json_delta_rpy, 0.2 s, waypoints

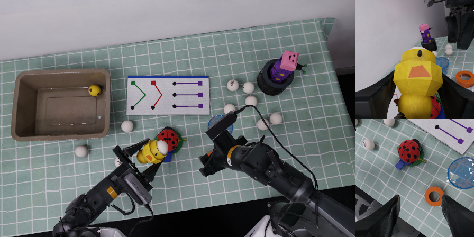R 204 -96 184, 22 31 -93, 51 -85 -16, 56. L 226 60 205, 55 -82 -15, -81 -47 -35, 58. Camera 123 6 1002, 22 -3 -97, -14 -99 0

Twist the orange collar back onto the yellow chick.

{"right": {"position": {"x": -8.8, "y": -15.5, "z": -27.9}, "rotation": {"roll": -3.9, "pitch": -0.9, "yaw": 4.4}, "grip": 0.56}, "left": {"position": {"x": 0.1, "y": 0.0, "z": -3.0}, "rotation": {"roll": 0.9, "pitch": 0.0, "yaw": -0.2}, "grip": 0.48}}
